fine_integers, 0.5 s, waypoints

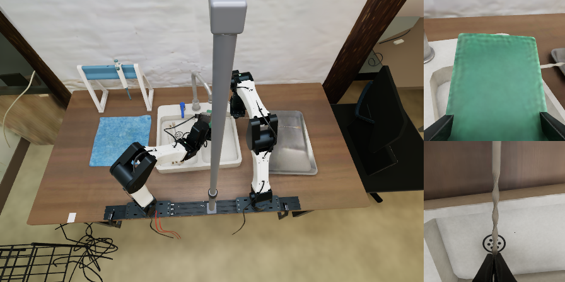R 402 -177 162, -1 -3 -100, -100 9 1, 4. L 362 -44 160, 82 -38 -43, -34 -92 17, 57. Camera -183 -19 999, 48 -3 -88, -5 -100 1
40243,-17653,16189,20993,-23010,227,425,36243,-4370,15956,23896,-2948,14425,5657

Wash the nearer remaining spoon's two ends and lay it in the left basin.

40271,-17292,16493,21162,-23064,-71,0,35613,-1208,13634,24583,-3186,13598,1622
